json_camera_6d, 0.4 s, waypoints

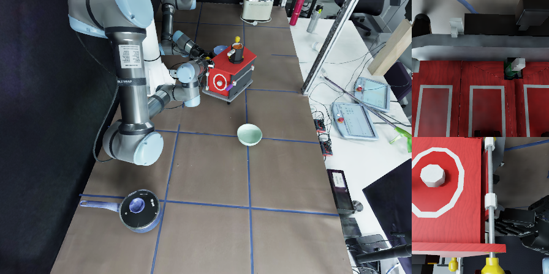R 7 -419 1197, 32 -48 82, -94 -29 19, 28. L 53 -438 1357, 75 65 -12, 62 -64 45, 17. Camera 1024, 1 -57 -82
{"right": {"position": [0.007, -0.419, 1.197], "rotation": [-0.150, 0.828, 0.541, -0.936, -0.295, 0.192], "gripper": 0.028}, "left": {"position": [0.053, -0.438, 1.357], "rotation": [-0.211, 0.417, 0.884, 0.623, -0.639, 0.451], "gripper": 0.017}}

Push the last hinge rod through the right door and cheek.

{"right": {"position": [0.007, -0.417, 1.201], "rotation": [-0.148, 0.827, 0.542, -0.937, -0.293, 0.192], "gripper": 0.000}, "left": {"position": [0.053, -0.438, 1.357], "rotation": [-0.211, 0.417, 0.884, 0.623, -0.640, 0.450], "gripper": 0.000}}
